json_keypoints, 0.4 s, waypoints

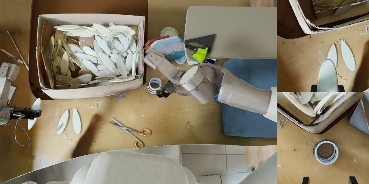R 350 -96 133, 22 26 -94, 77 -64 0, 57. L 243 341 167, 20 -27 -94, -21 -95 23, 30. Camera 104 -7 1080, 23 0 -97, 2 -100 0
{"right": {"points": [324.1, -127.2, 245.7, 320.6, -71.0, 132.9, 379.8, -120.5, 132.8]}, "left": {"points": [219.6, 372.9, 280.0, 238.1, 317.3, 172.4, 248.3, 364.4, 161.2]}}

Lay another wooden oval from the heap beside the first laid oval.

{"right": {"points": [324.0, -127.1, 245.7, 320.1, -70.5, 133.0, 380.2, -120.7, 132.9]}, "left": {"points": [225.5, 359.1, 194.3, 246.5, 321.9, 80.5, 255.0, 359.5, 76.3]}}
